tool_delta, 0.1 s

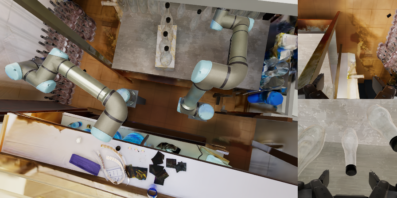R 381 1015 750, 7 82 56, -99 0 13, 74. L -648 854 311, 11 87 48, -98 0 22, 88. Camera 1282, -10 99 6, 100 10 0

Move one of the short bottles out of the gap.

R492504512500499500501
